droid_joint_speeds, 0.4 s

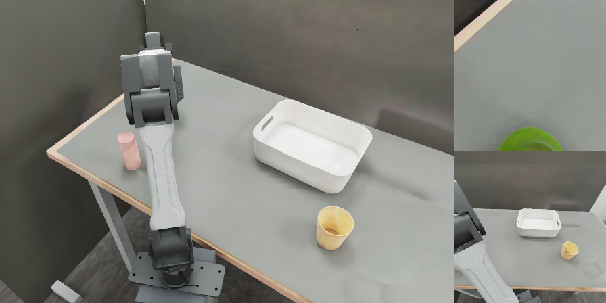R joints 20 126 100 -25 0 0, 510 181 51, 60 21 -78, 33 -94 0, 74. Camera -315 -168 721, 69 13 -71, 18 -98 0

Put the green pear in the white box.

[0.00, 0.06, 0.00, 0.06, 0.00, 0.00, 0.00]
